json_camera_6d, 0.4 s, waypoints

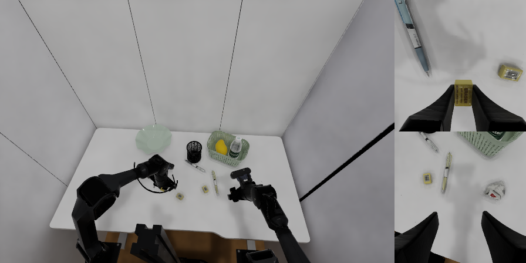R 178 248 812, -14 21 97, 95 -23 19, 59. L -164 273 937, -4 65 76, 93 31 -21, 21. Camera 965, 2 -63 -78
{"right": {"position": [0.178, 0.248, 0.812], "rotation": [-0.262, -0.950, 0.170, 0.954, -0.229, 0.193], "gripper": 0.059}, "left": {"position": [-0.164, 0.273, 0.937], "rotation": [0.369, -0.698, 0.615, 0.929, 0.307, -0.209], "gripper": 0.021}}

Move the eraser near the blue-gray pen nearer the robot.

{"right": {"position": [0.177, 0.246, 0.811], "rotation": [-0.252, -0.954, 0.162, 0.955, -0.218, 0.199], "gripper": 0.060}, "left": {"position": [-0.202, 0.346, 0.904], "rotation": [0.069, -0.770, 0.634, 0.997, 0.069, -0.026], "gripper": 0.016}}
